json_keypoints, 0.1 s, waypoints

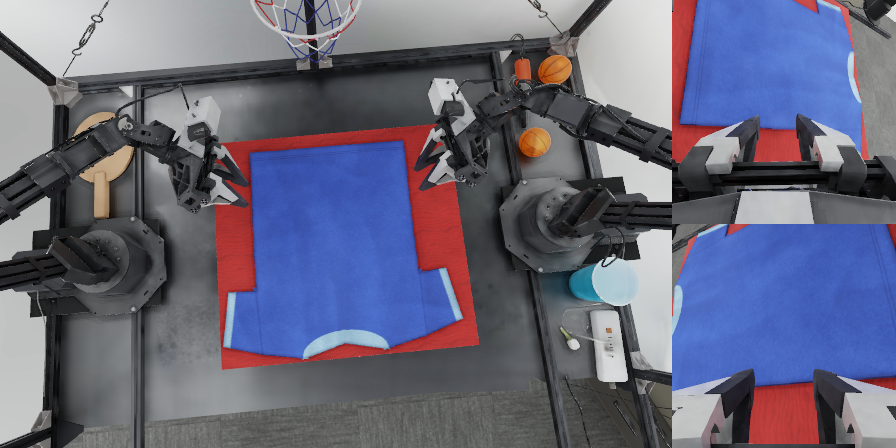R 89 -169 180, -34 66 -67, 89 0 -46, 40. L 87 157 189, -34 -67 -66, -89 1 46, 42. Camera -127 9 938, 18 -2 -98, -9 -100 0
{"right": {"points": [130.0, -249.1, 260.3, 62.1, -169.5, 194.2, 115.8, -169.5, 166.6]}, "left": {"points": [128.3, 237.0, 268.5, 59.7, 157.0, 203.5, 114.5, 156.4, 175.4]}}

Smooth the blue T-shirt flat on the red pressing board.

{"right": {"points": [42.7, -253.7, 265.6, -11.5, -173.0, 188.7, 48.1, -172.5, 172.1]}, "left": {"points": [42.7, 245.1, 263.5, -12.3, 163.8, 188.0, 47.1, 162.9, 171.0]}}
